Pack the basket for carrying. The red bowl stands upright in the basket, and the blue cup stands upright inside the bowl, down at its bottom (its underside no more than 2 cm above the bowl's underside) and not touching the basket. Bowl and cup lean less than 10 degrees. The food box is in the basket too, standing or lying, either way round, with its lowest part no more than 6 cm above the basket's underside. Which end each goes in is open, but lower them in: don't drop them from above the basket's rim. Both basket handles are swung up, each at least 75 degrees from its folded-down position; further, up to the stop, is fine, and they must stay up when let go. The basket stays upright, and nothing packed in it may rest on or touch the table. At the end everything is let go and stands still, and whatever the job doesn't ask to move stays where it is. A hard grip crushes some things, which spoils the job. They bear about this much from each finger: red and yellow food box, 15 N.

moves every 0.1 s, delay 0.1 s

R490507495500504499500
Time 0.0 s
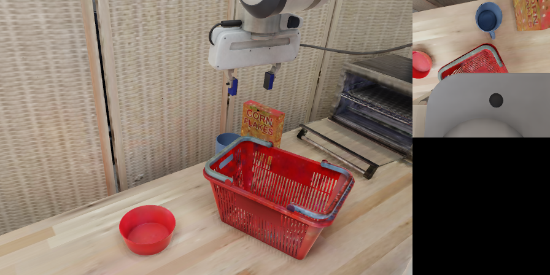C529 R525571432497600504591501542080e593470343

R481514491500508498500
R471520487501510497491
R471520489501511497491
R473519489501511497495
R483511494501507498500
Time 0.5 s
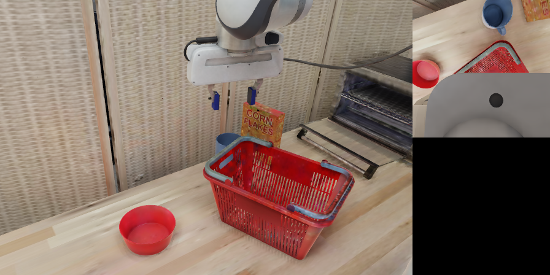C529 R515579427502600504596497527072e587470347

R483511493501507498494
R479514491500509498494
R470521486500511497500
R479515492500507498500
R483511494500507498494
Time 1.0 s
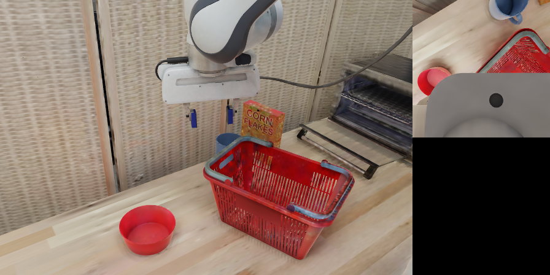C529 R503588421506600504599493512067e579472354

R479513491500510497494
R469521486500511496500
R478515492500507498500
R483511494500507498494
R480512491500510498494
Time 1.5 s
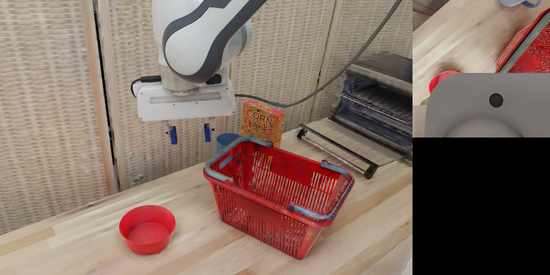C529 R493595417511599502599489497060e570476361

R470521485499511497500
R479515492500507498500
R482511495500507498494
R479512491500510498494
R470521485498511497500
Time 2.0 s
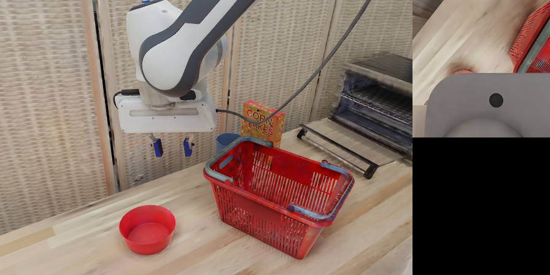C529 R483602412514599499597486480053e562481365

R479516490499507498500
R481511493499507498494
R479512490499510498494
R470520485498511497500
R479515492499507498500
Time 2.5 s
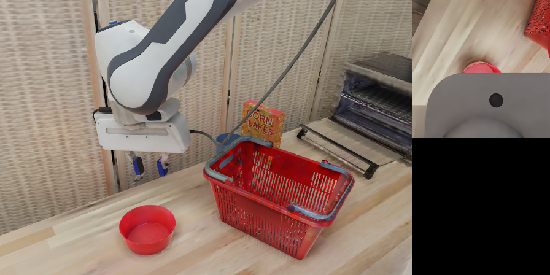C529 R471611406518598494592482464046e552488369

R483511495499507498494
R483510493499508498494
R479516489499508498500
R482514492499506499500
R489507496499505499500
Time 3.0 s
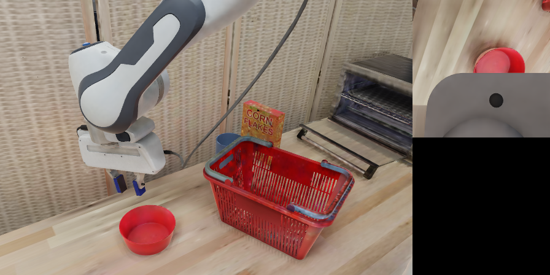C529 R461619401520598490585478453041e543497372

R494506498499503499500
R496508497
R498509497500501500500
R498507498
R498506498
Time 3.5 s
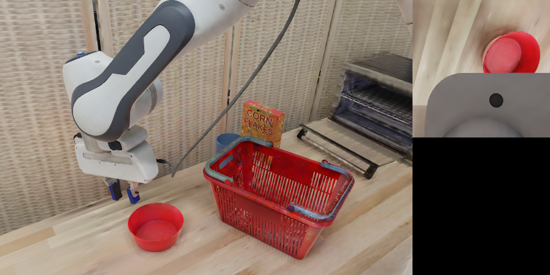C529 R459623400520597488583477450041e540500373

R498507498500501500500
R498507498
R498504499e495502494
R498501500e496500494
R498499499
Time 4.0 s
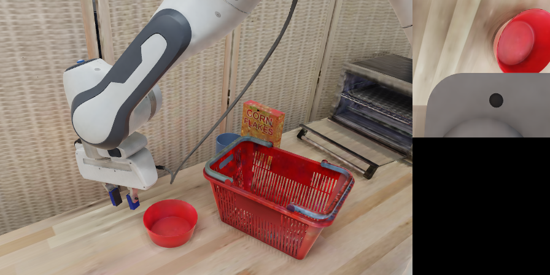C529 R458626399520597488583476449041e538502372

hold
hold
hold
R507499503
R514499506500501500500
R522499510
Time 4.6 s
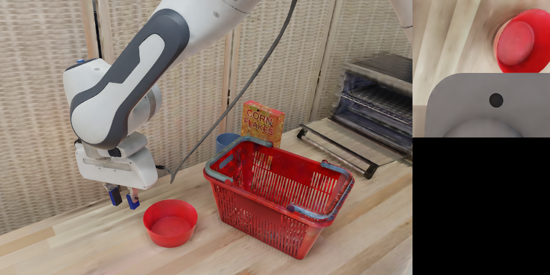C529 R460626400520597488582476448041e538501372

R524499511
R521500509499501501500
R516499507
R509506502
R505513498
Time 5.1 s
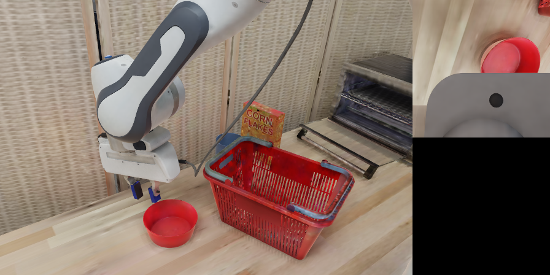C529 R470626405520597487582476447041e543497373

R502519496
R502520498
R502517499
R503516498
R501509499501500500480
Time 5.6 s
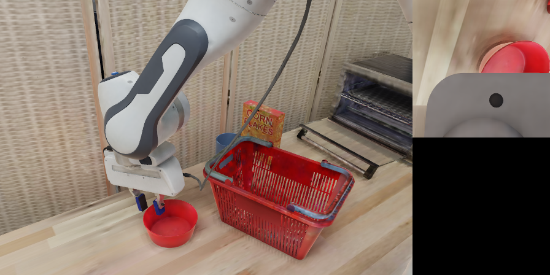C529 R472634403519597486582476447041e541500374

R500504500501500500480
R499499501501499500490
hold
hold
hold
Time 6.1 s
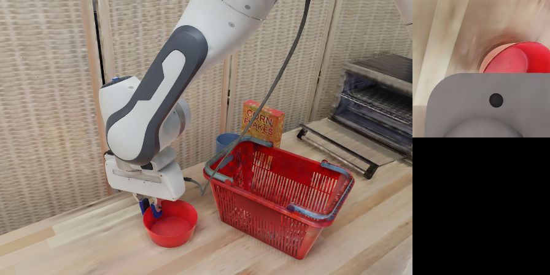C529 R472636403519597487582477448022e540501374

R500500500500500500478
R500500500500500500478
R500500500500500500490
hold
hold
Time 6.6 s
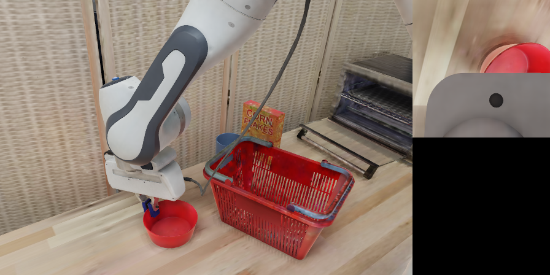C529 R472636403519597487582477448005e541500374

hold
R500490500
R500480500
R500467500
R500462499
R501468498
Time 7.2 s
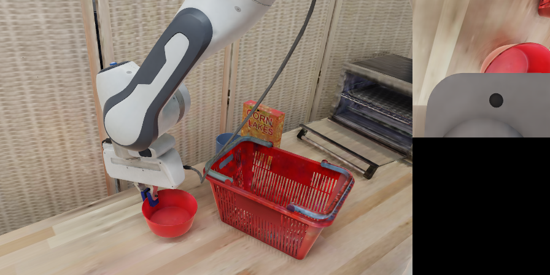C529 R472626404520597488582477448005e544496372

R501475499
R501490499
hold
R500502499
hold
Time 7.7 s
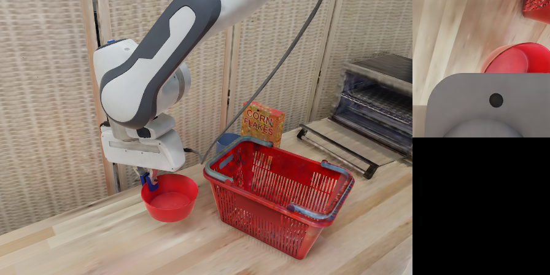C529 R472618403520597488582477448005e548491370

hold
hold
hold
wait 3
R500488500500500500506
R500475500
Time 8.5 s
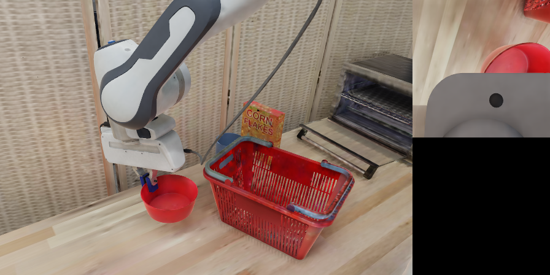C529 R472618403519597487582477448005e548491369

R502455500
R504446499
R515446500501500501500
R525451501
R535470501502501502500
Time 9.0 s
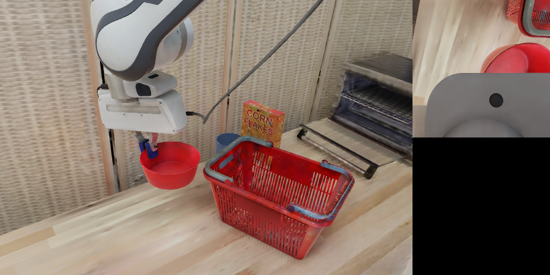C529 R475595404518598488582478447005e558482364

R536484501502501503500
R536494501502501503500
R523495500
R523495500501501502500
R528498500502501503500
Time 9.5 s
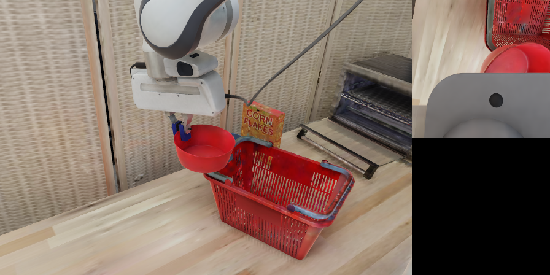C529 R490587405515598490582482446005e573474355

R541499502502501504500
R528497501502500503500
R523498500501500502500
R527500501502501502500
R539498502502501503500
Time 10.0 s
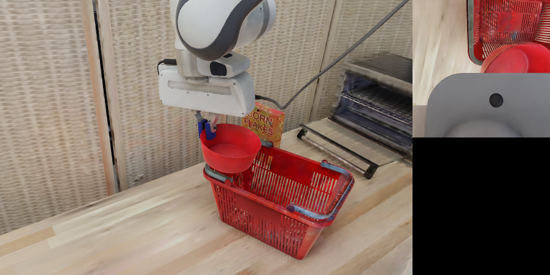C529 R504586405510599493582487444005e582471349

R527497500502500503500
R523498500502500502500
R528500502502501502500
R540499502502501503500
R527497500502500503500
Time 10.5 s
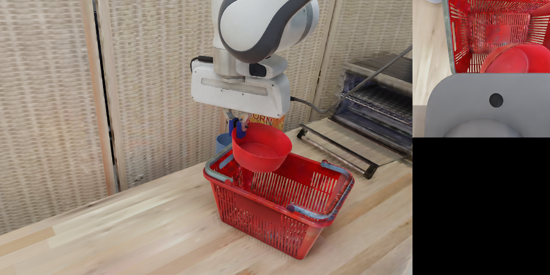C529 R519585406506600496582493443005e593470341

R523501500502500502500
R528505502502501502500
R540506503502501503500
R526502500502500503500
R511514499
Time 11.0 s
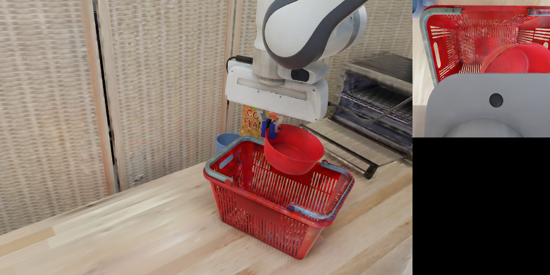C529 R535586407501600499581498442005e602470334

R505529500
R509538501501500501500
R507536501
R502533500
R499531500
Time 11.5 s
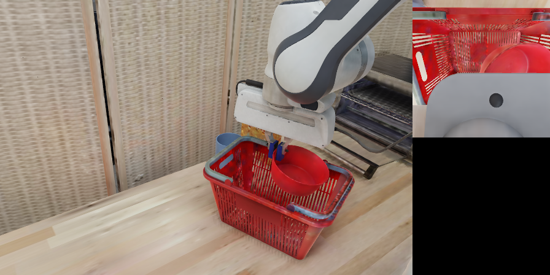C529 R538600407500600500581500442005e597470340

R499532501
R500532500
R500531499
R499530499
R499527500
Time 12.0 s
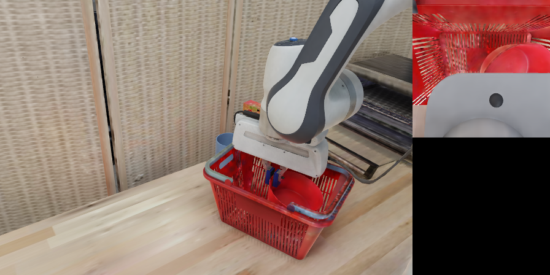C529 R538617407500600500581500442005e584472354

R499525501
R499516501
R499511500
R500510499
R500513499
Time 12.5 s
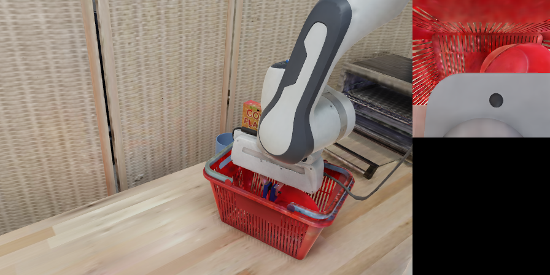C529 R538626407500600500581500442005e574475363

R499510500
R499506500
R500506500
R501508500
R501510499
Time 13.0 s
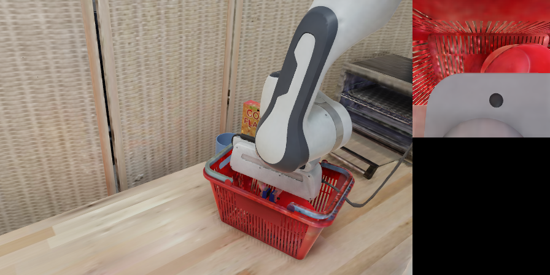C529 R538630407499600500581501442005e571478367

R503510498500500499506
R503508498500500499520
R503505498500500499519
R500500500500500500512
hold
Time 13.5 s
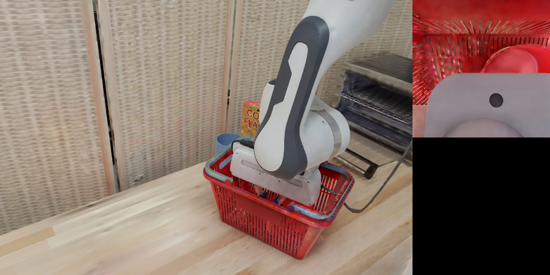C529 R538633407500600500581500442024e568480369

hold
hold
hold
hold
hold
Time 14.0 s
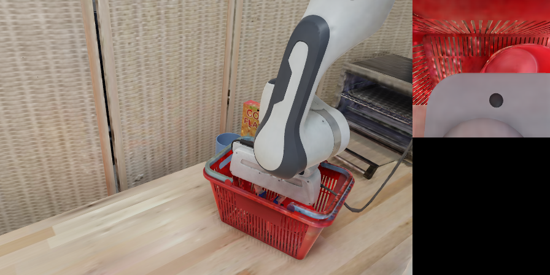C529 R538633407500600500581500442025e569479368

hold
R501488500
R501476500
R500458499
R500450498
R500445500
R500445503
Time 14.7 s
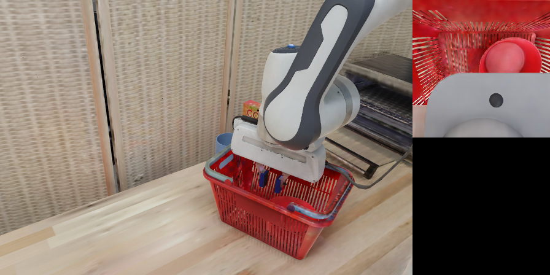C529 R538616407500600500581500442025e582472355

R493462514500495499500
R488477524500490499500
R485489528499490500500
R484493529499490500500
R482494529499488500500
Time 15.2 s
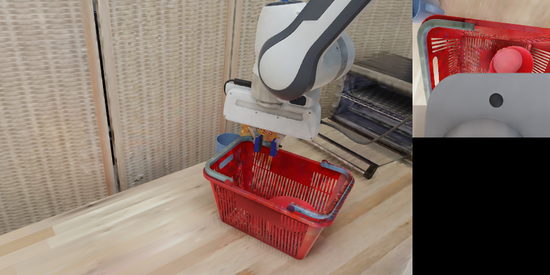C529 R533600416500600500588500452025e592470348

R480499532500488500500
R487501520499493500500
R488499519499493500506
R486497524500489500506
R480497535500488500500
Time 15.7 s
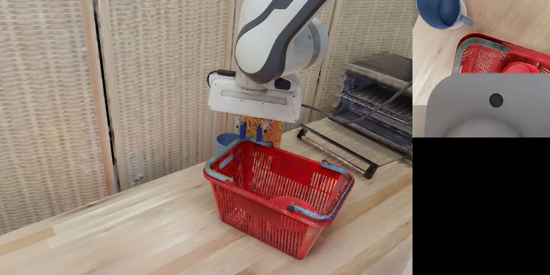C529 R526598429500600500595500469029e585472355

R487501521499493500500
R488500519499493500500
R487497524500490501500
R481497535500488500500
R487501522499493500500
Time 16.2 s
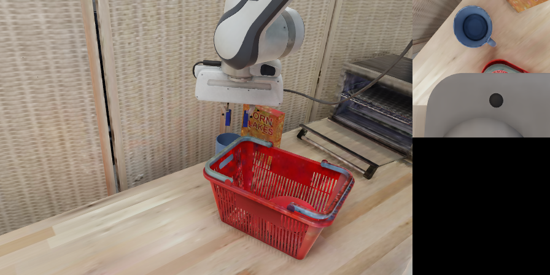C529 R519596442500600501599500487030e577475362

R488504518499493500505
R486504523500489500505
R480506534500488500500
R484517526499492500500
R490522513499495501500
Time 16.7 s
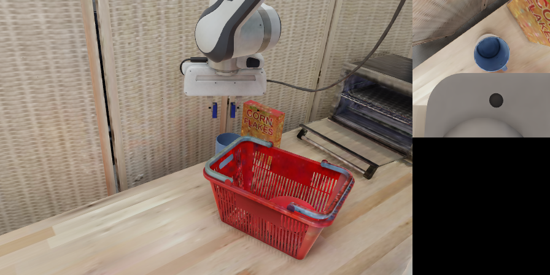C529 R512599455501600500600499504034e569480371

R496523506500497501500
R495518507500498501500
R495512506
R496511504
R498510501
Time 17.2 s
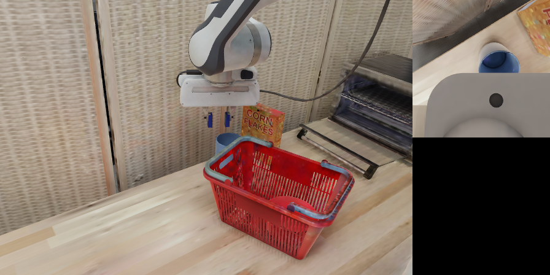C529 R510607458500600500600500508034e564485377

R499510500
R499509500
R499509500
R499509501
R499509501
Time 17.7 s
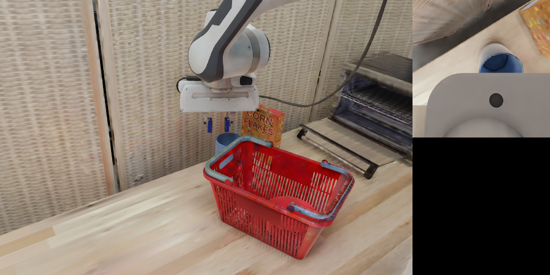C529 R510611458500600500600500508034e562487379

R498505501
R498502500
R498501500
hold
hold
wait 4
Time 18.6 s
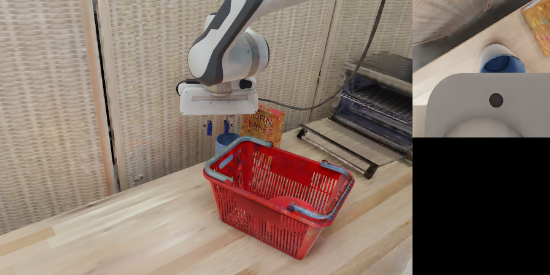C529 R510613458500600500600500508034e561488380

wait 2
R499509501501499499500
R499518501
R499523501
R499521502500499500500
R499509501500499500487
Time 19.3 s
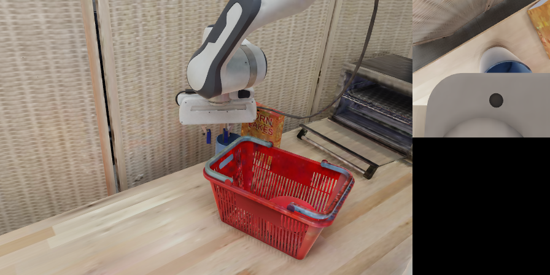C529 R509620458501600500600499510034e559491382

R500503501500500500487
R500498500500500500493
hold
hold
hold
R500499499500500500477
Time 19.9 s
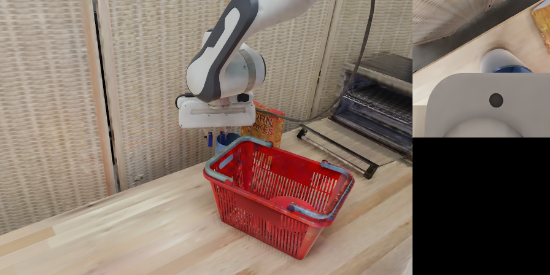C529 R509622459500600500599499510022e558492383

R500500499500500500477
R501500500500500500490
hold
hold
hold
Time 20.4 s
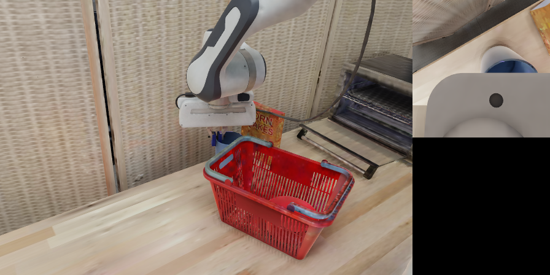C529 R509622459500600500599500510004e558492383

R502493504
R504485508
R505473511
R505468511
R503464506
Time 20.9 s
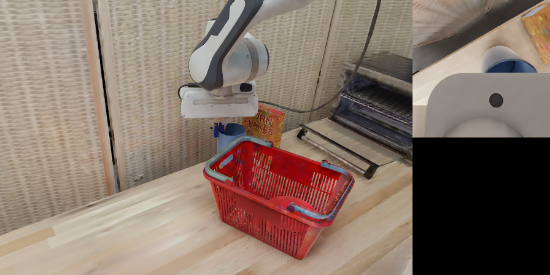C529 R511614462500600500599500510004e561489382

R502463503
R501469501
R500476500
R500491500
R500497500
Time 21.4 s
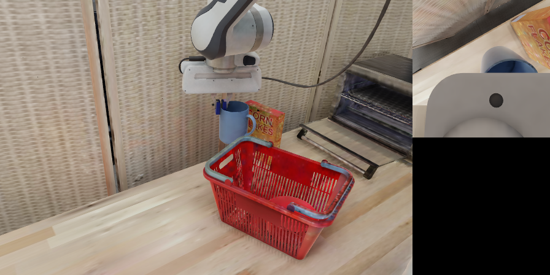C529 R511599463500600500599500510004e566484377

hold
hold
hold
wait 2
R499488501500500500504
R500476501
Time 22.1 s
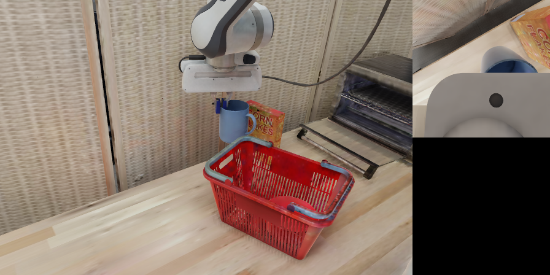C529 R511599463500600500599500510004e567483375

R502456496
R504447491
R508460479500498500500
R512478471500496500500
R514490467500496500500
